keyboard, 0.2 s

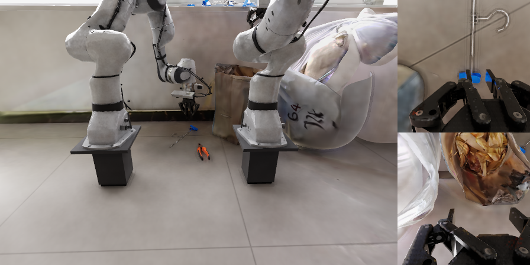R 304 -11 1223, 1 88 48, -100 2 -2, 88. L -59 479 1323, 1 100 -1, -91 1 42, 29. Camera 583, 0 40 91, 100 0 0

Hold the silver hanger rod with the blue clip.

L> d4 f40 w7 x10
